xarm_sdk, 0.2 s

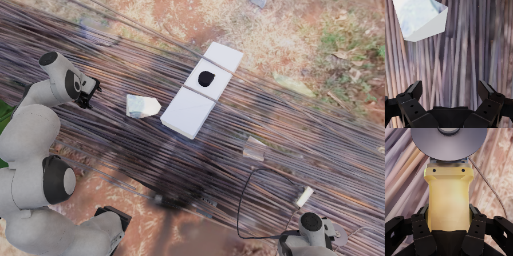R 372 -592 131, -13 -48 -87, -84 -42 35, 54. L 519 614 285, 0 -10 -100, -100 -4 1, 85. Camera 334 6 1292, 24 11 -96, 42 -91 0
right.set_servo_cartesian([372.4, -592.2, 130.6, 158.0, -20.2, -55.2])
right.set_gripper_position(541)
left.set_servo_cartesian([519.4, 614.0, 284.5, 179.5, -5.6, -87.4])
left.set_gripper_position(847)

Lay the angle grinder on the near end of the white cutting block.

right.set_servo_cartesian([369.6, -593.3, 159.5, 157.5, -20.7, -54.8])
right.set_gripper_position(139)
left.set_servo_cartesian([519.5, 614.2, 284.3, 179.6, -5.6, -87.5])
left.set_gripper_position(848)
